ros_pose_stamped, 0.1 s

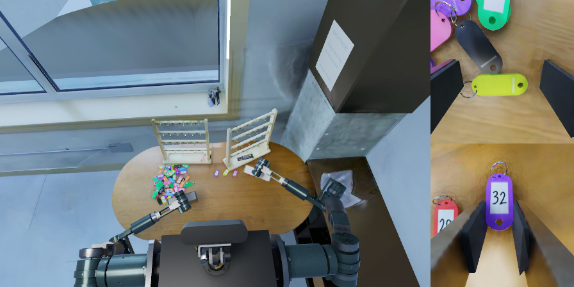R 552 -271 24, 42 -21 -88, -45 -89 1, 20. L 386 171 23, 17 3 -99, 23 -97 1, 62. Camera -95 -11 1415, 53 -1 -85, -5 -100 -2
right_pose: {position: {x: 0.5520, y: -0.2711, z: 0.0242}, orientation: {x: 0.944, y: -0.223, z: 0.234, w: 0.058}}
right_gripper: {position: 0.0196}
left_pose: {position: {x: 0.3863, y: 0.1715, z: 0.0227}, orientation: {x: -0.989, y: -0.118, z: -0.086, w: 0.007}}
left_gripper: {position: 0.0622}

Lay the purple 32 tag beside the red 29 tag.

right_pose: {position: {x: 0.5521, y: -0.2710, z: 0.0222}, orientation: {x: 0.945, y: -0.222, z: 0.233, w: 0.062}}
right_gripper: {position: 0.0141}
left_pose: {position: {x: 0.3834, y: 0.1698, z: 0.0195}, orientation: {x: -0.990, y: -0.117, z: -0.082, w: 0.006}}
left_gripper: {position: 0.0624}
